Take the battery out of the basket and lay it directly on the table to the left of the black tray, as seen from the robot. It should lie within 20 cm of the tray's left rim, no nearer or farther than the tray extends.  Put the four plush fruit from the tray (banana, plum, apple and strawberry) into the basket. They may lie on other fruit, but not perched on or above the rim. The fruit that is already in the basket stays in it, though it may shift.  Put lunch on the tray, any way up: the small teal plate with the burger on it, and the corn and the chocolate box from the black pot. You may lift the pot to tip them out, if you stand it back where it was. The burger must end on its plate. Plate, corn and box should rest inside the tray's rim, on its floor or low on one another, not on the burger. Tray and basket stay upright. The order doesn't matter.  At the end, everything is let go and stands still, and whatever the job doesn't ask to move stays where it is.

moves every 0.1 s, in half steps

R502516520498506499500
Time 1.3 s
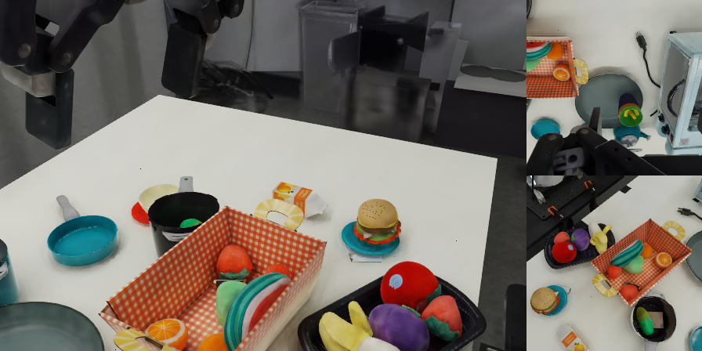C531 R485530308476597503451491413088e621459296

R502530539498512499500
R503548563498520496500
R502560579498524496500
R501564585498526496500
R499550566498520499500
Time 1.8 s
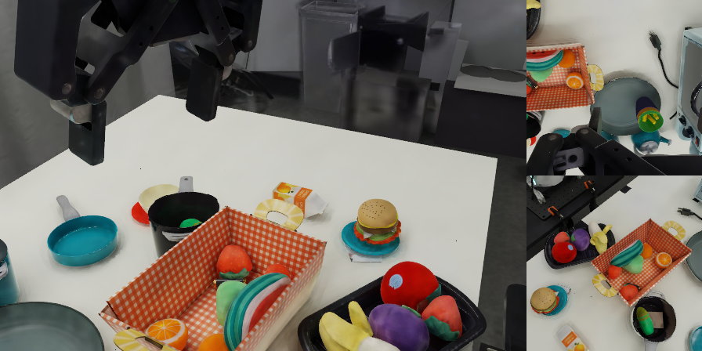C531 R486538318480598503443491419088e618459297

R500548564498522499472
R501548567500524500472
R503556578499526497475
R503546566501522498485
R501550569501522498494
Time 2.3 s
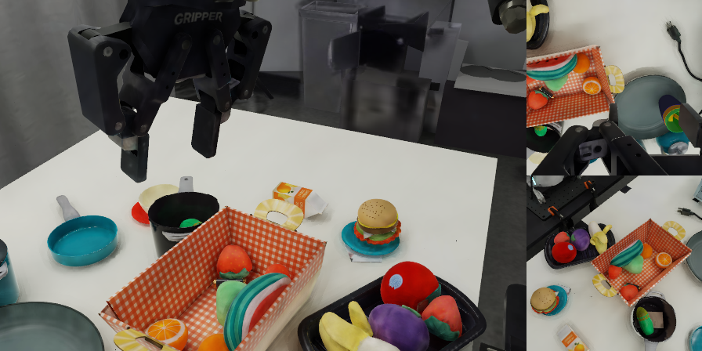C531 R487547329483598503433490427060e613458299

R500552571501524498500
R502558579499526497500
R502548568501522498500
R501550569501522498500
R502552572501522498500
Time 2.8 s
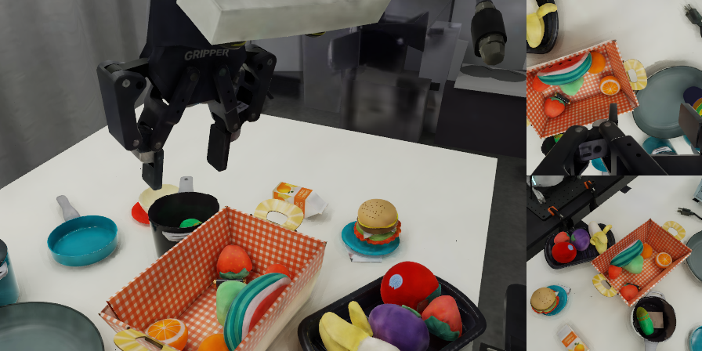C531 R487557340485599503424491436060e607458302

R502558579500526496500
R502548568499522497500
R501550569499522497500
R497550572499522497500
R498554579500524496500
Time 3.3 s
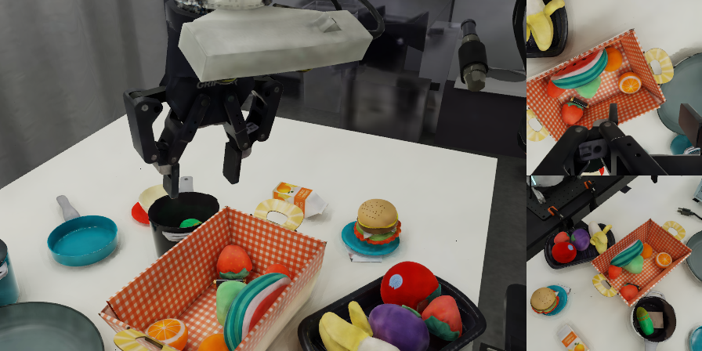C531 R489567352488599503416491446060e600458307

R495542568502520497500
R493546571502522497500
R491548575499524497500
R493552583499526497500
R492542573499522497500
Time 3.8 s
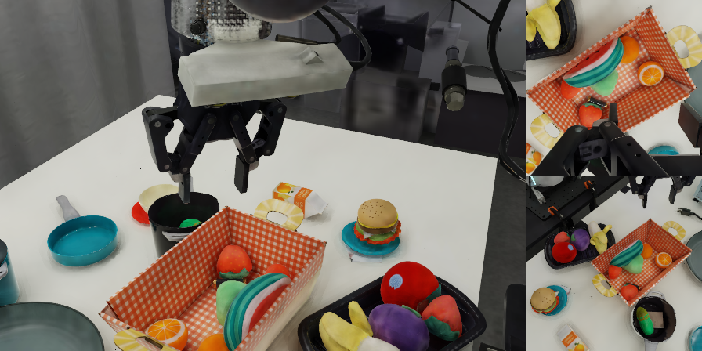C531 R490576363491600503410493458060e593460313

R491546575500522496500
R490550576500522496500
R490556583500524496500
R490546572499520497500
R490552572499522497500
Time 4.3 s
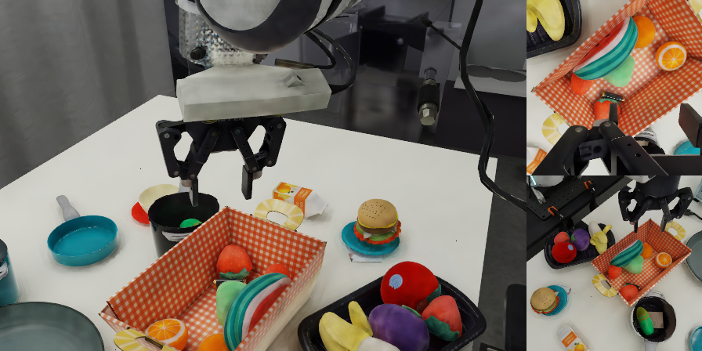C531 R491586375494600502405495469060e585463321

R490556572499524497500
R491562577500526496500
R492552566500520496500
R491560563500520496500
R490568560500522496500
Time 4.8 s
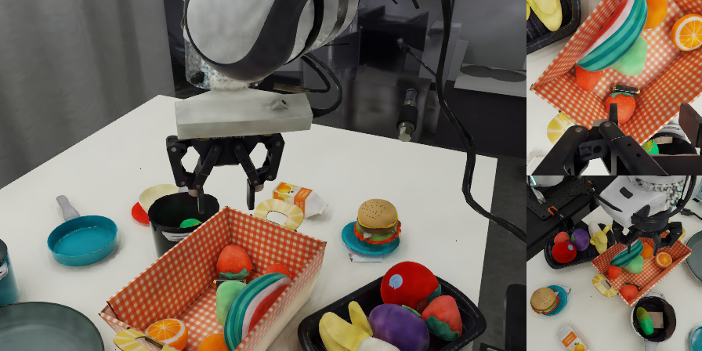C531 R491596385497600500402497481060e577468328

R492576561500526496500
R491564551502522497500
R491568544501520498500
R490566534501518498500
R491562530501518498500
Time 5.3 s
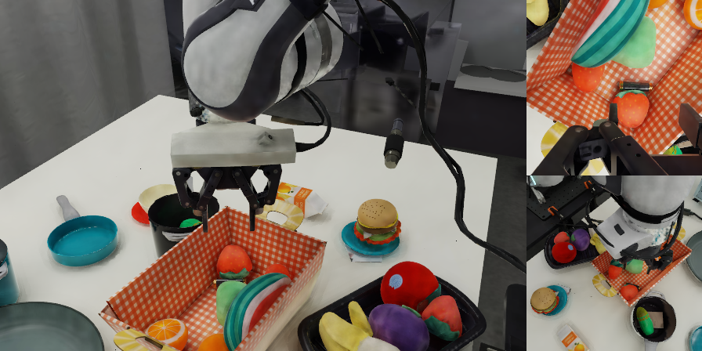C531 R491609391499600499400499493060e570475335

R491556525501516498500
R491548522501514498500
R490530520501510498500
R491524518503508499500
R490518515
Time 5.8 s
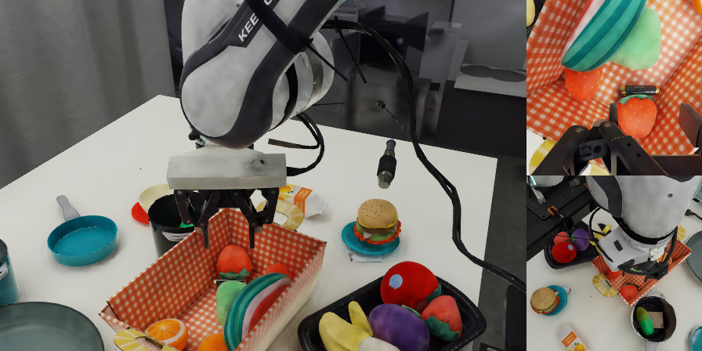C531 R491617392500600498400500498060e566479338

R491518514
R494520513
R495520511
R495520511
R495518511
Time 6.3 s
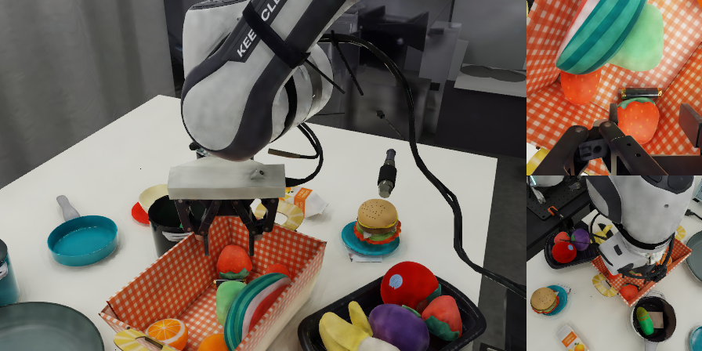C531 R491621392500600498400500499060e565481339

R493512512
R493506512
R493502512
R494498510
R495498511
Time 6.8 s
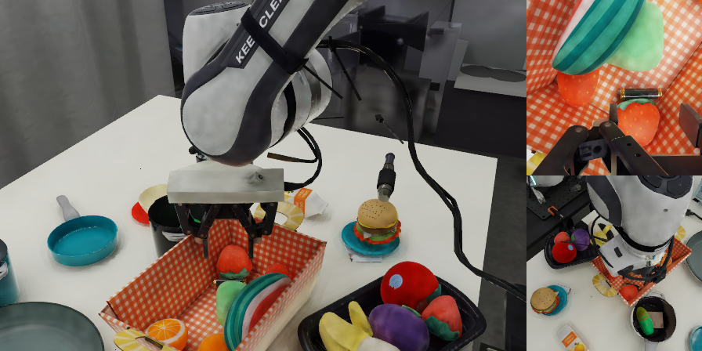C531 R490622393500600498400500499060e564482340

R496500510
R498500506
hold
hold
hold
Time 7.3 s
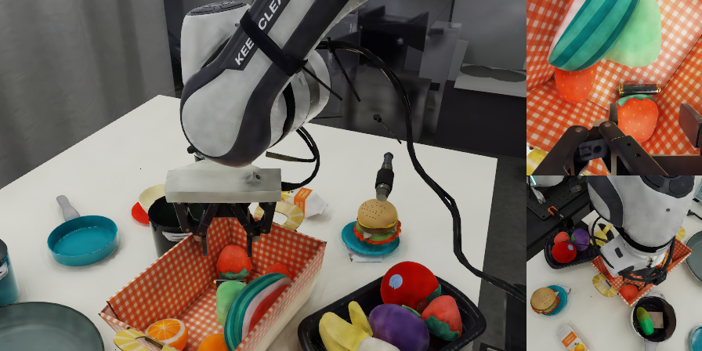C531 R490622394500600500400500500060e564482340

hold
hold
R500490500502494501500
R500482500503490502500
R506474490507480504500
R513470480510472506500
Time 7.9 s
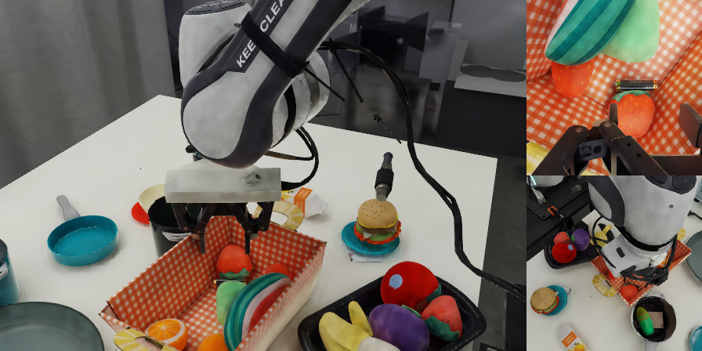C531 R489621395499600502400499496060e564481339

R518476471511468509500
R526484467509468508500
R531492465508470505500
R530492471505478503500
R524496477503482502500
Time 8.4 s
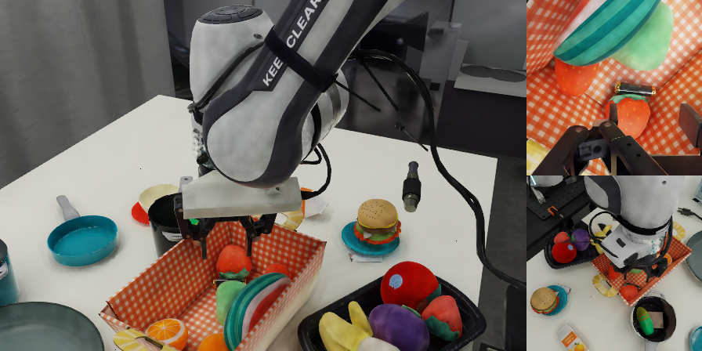C531 R490621392494600508402496482060e565479337

R520500484503484502500
R517502487503486502500
R516500489502488501500
R517498492500490500500
R516494493500492500500
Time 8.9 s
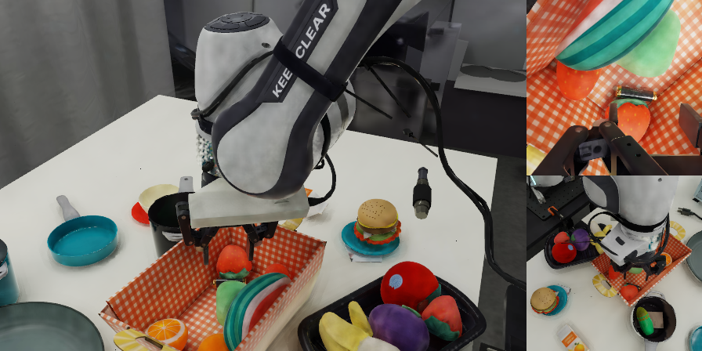C531 R490622391493599509402495478060e566479337

R514494492500494500500
R516494493500494500500
R516494493500494500500
R513494494
R510492495
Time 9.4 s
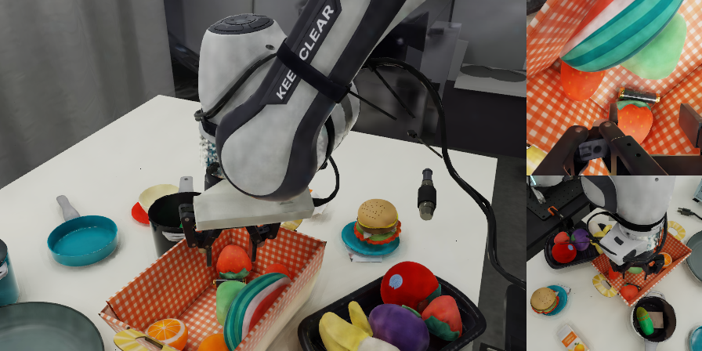C531 R491622390493599510403496476060e566479337

R508492495
R504492498
R501496498
hold
hold
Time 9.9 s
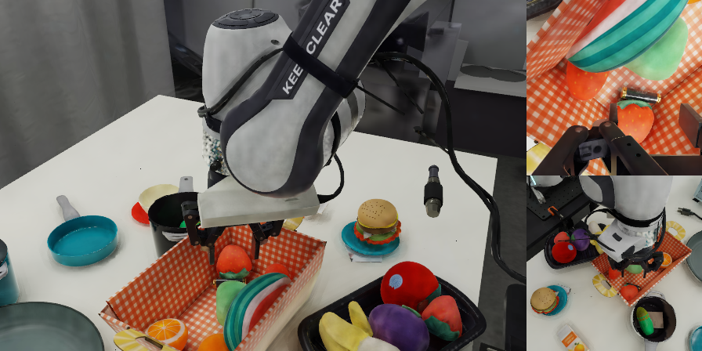C531 R492621390493599510403495475060e567477336

hold
hold
hold
hold
hold
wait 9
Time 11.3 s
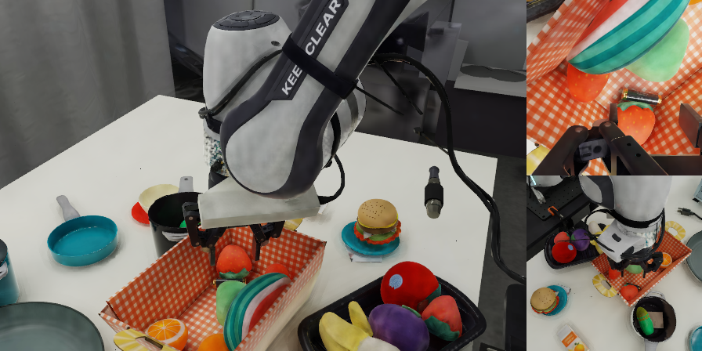C531 R492621390493599509403495476060e567478336

R496500502
R495514504499498502500
R495528504497496501500
R494538506
R492542505
R491540504
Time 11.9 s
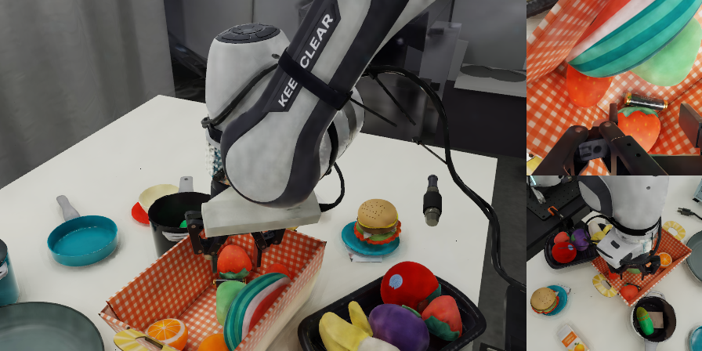C531 R493626391493599508403495474060e565480338

R489536503
R489532503
R489530503
R491520504
R491518504
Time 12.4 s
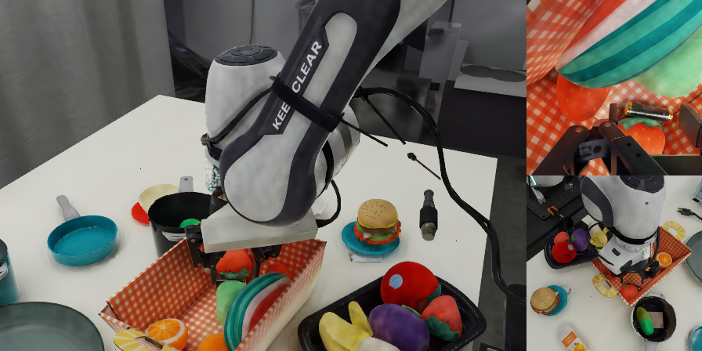C531 R492631391493599508403495474060e562484341

R492518502
R493518503
R493520503
R493520503
R493520503
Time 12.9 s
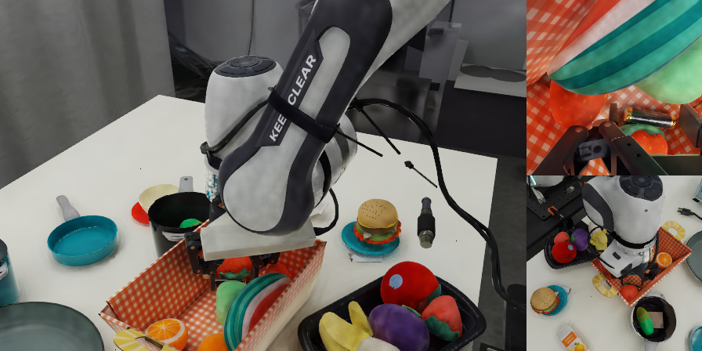C531 R492635391493599507404495474060e561486342

R493514503
R495508504
R495504504
R496500502
R496500502
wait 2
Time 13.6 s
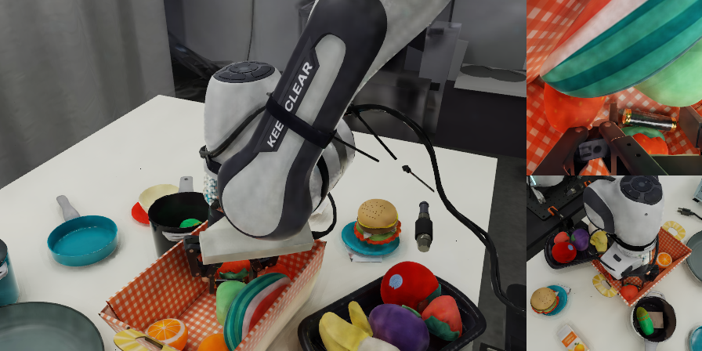C531 R491636391493599508404495474060e560487342

R499500502500500500460
R500500500500500500460
R500500500500500500460
R500502500500500500460
R500502500500500500460
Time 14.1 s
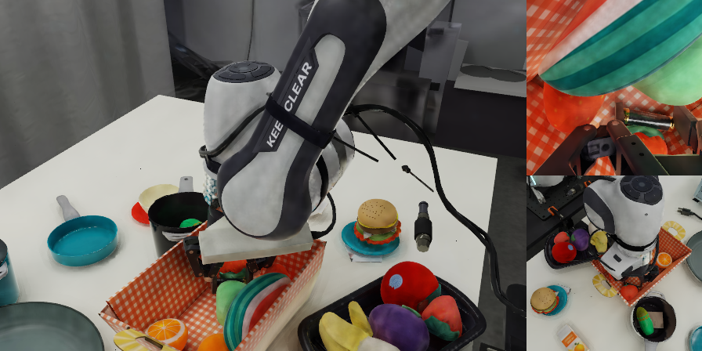C531 R491636391492599508404495474050e560487342

R500502500500500500460
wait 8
R502478497
R505456496
R508412491498498499490
R514372485
R527342468492494497490
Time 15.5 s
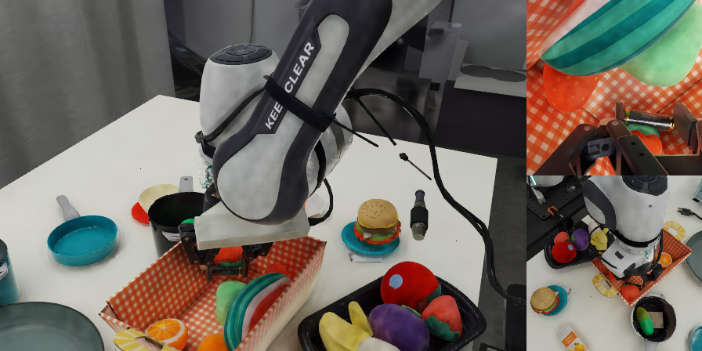C531 R489628392491599508404494474050e563483341

R532368464490496496490
R546366449489494495490
R562382421487494494490
R573386395485492493490
R565414408487494494490
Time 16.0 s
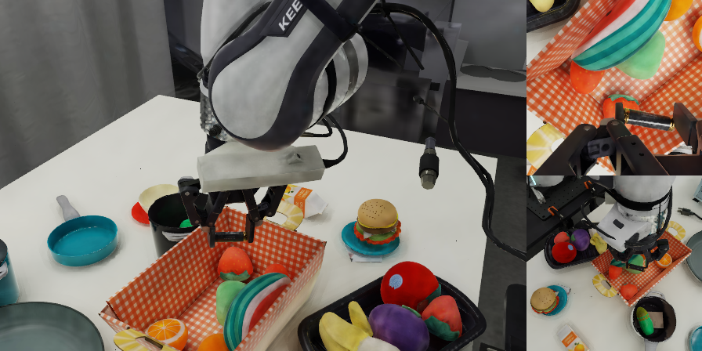C531 R492608385492600503405493471050e574472333

R569436406489494495490
R571458405489494495490
R576470399489494495490
R575478391489494495490
R576482390489494495490
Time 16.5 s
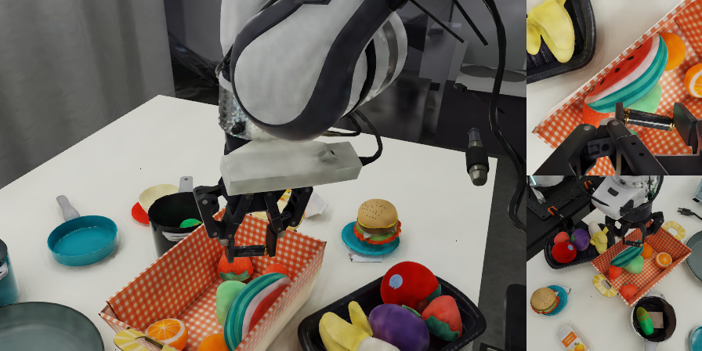C531 R500604370494600497406493468050e582465324

R575486389489494495490
R562484416492496497490
R559486417492496497490
R559488414492496497490
R563492403491494499490
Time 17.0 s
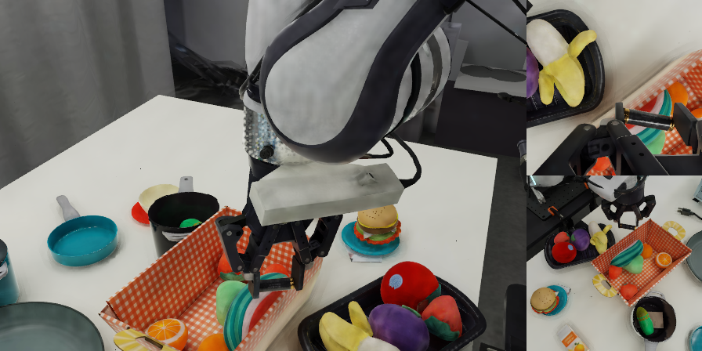C531 R508605356496600491406493465050e587462318

R552490422494496498490
R553490420494496498490
R554492418494496501490
R559496407493494500490
R550494428496496500490
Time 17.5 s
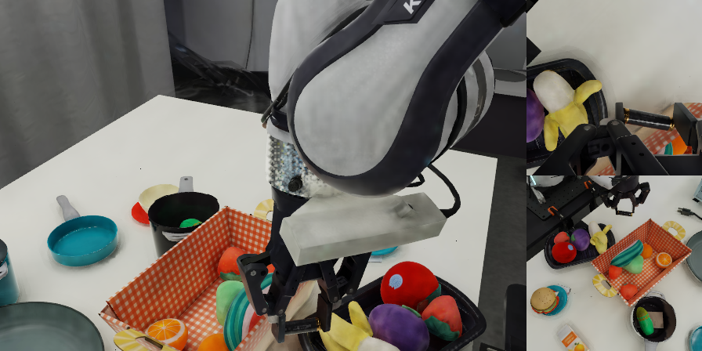C531 R514607342498599486407492463050e591461313

R550502428497496501490
R550510428496496502490
R554522418494496501490
R553538420493494500490
R549552427493494500490
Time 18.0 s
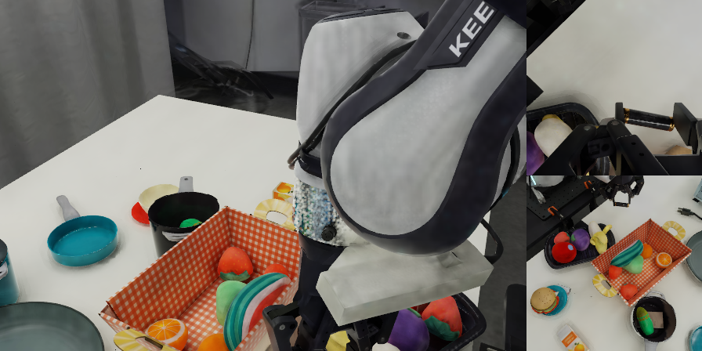C531 R521612329499598482409491461050e591460311

R545562436493494500490
R535578451493494500490
R526582467493496500490
R518580478494496498490
R514564485496496500490
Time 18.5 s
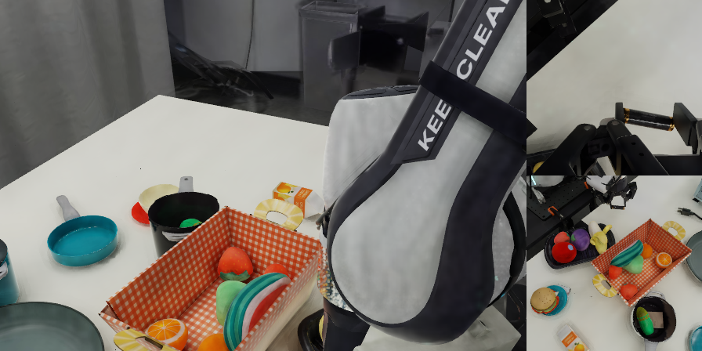C531 R526625322499598478410490458050e582463315

R504552490
R496540491
R494532494
R494526494
R495522497
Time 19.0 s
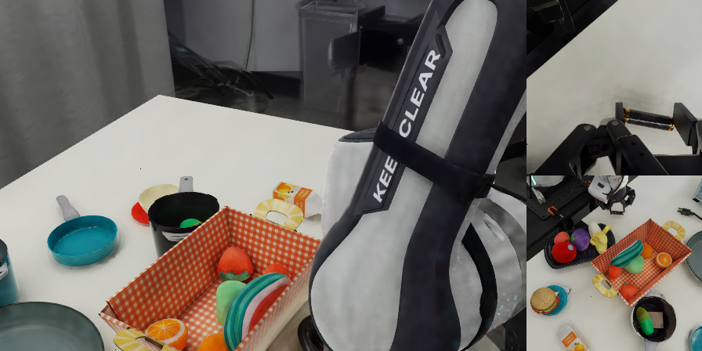C531 R527633321500597477410490457050e573468319

R497518498
R498518499
R498516499
R498514499
R498508499
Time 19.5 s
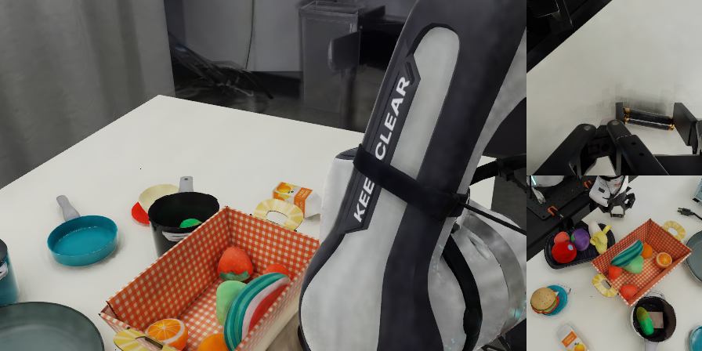C531 R527637321500597477410490457050e569471322

hold
R498498499499502502522
R498496499499502502522
R500496500500502500522
R500496500500500500516
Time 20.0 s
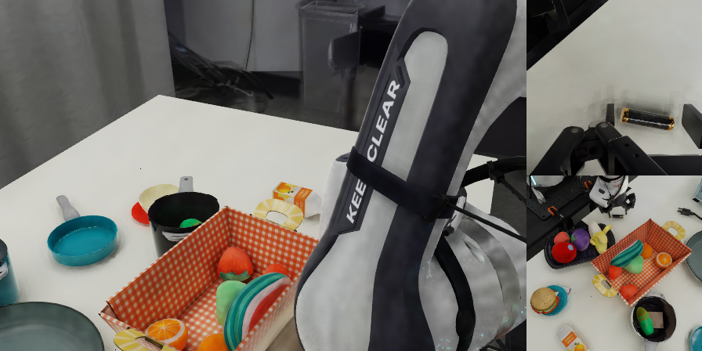C531 R526637321499597477410489458069e569471323

R501496498500500500507
R501496498
R501496498
R501496498
R501496498
R501496498
R503496499
R503496499
R503496499
R503498499
R504498498
R504500498
R504500498
R504500498
R504500498
